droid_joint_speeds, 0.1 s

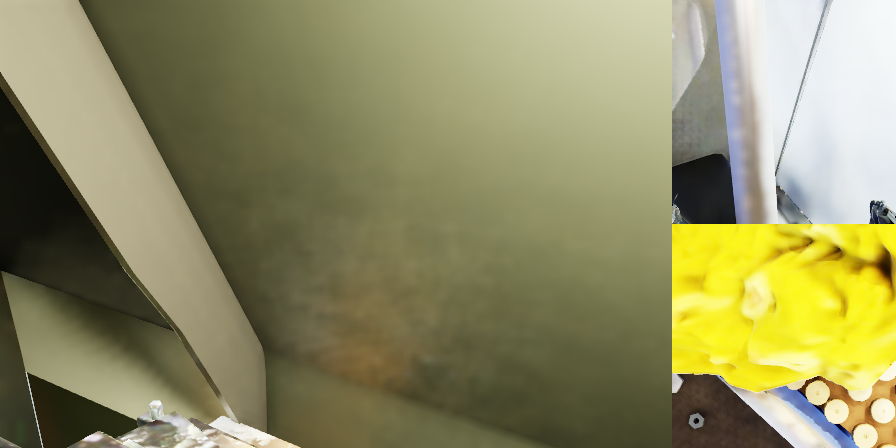R joints -14 78 99 -84 -7 -13, 280 -276 308, 48 1 -88, 1 -100 0, 94. L joints -31 70 112 -53 -38 -21, 290 182 539, 98 15 -15, 18 -96 23, 58. Camera 428 908 832, -17 -89 -41, -98 19 0

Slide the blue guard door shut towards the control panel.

[0.00, 0.00, 0.00, 0.00, 0.00, 0.00, 0.00, 0.00, 0.00, -0.01, 0.01, 0.00, 0.00, 0.37]
